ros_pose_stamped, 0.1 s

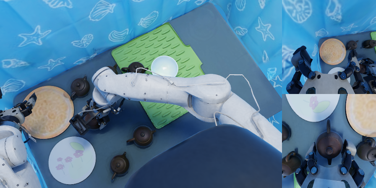R 420 106 48, -12 46 -88, 97 23 -1, 85. L 560 293 223, 76 -12 -64, -15 -99 0, 120. Camera 193 21 1029, 23 -13 -97, -49 -87 0
right_pose: {position: {x: 0.4198, y: 0.1058, z: 0.0476}, orientation: {x: -0.602, y: -0.759, z: -0.150, w: 0.197}}
right_gripper: {position: 0.0848}
left_pose: {position: {x: 0.5598, y: 0.2929, z: 0.2234}, orientation: {x: 0.903, y: -0.069, z: 0.424, w: 0.032}}
left_gripper: {position: 0.1202}

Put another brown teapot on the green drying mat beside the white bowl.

right_pose: {position: {x: 0.4201, y: 0.1078, z: 0.0538}, orientation: {x: -0.600, y: -0.760, z: -0.155, w: 0.198}}
right_gripper: {position: 0.0602}
left_pose: {position: {x: 0.5595, y: 0.2929, z: 0.2235}, orientation: {x: 0.903, y: -0.069, z: 0.424, w: 0.032}}
